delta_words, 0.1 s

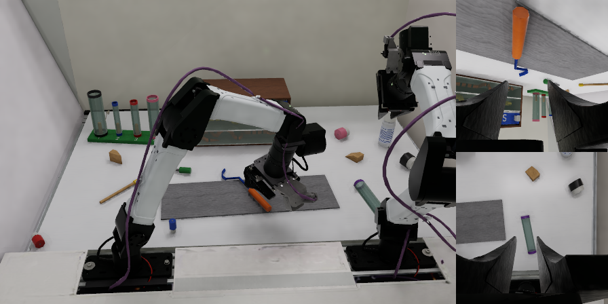R 391 553 1017, -2 68 74, 100 0 2, 27. L 77 737 980, -18 95 26, -77 3 -63, 53. Camera 822, 0 55 84, 100 0 0

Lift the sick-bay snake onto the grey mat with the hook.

R left 4 up 29 away 11 tipaway 6 ccw 2 open 1 L right 14 up 4 near 3 cw 5 tipleft 3 open 1
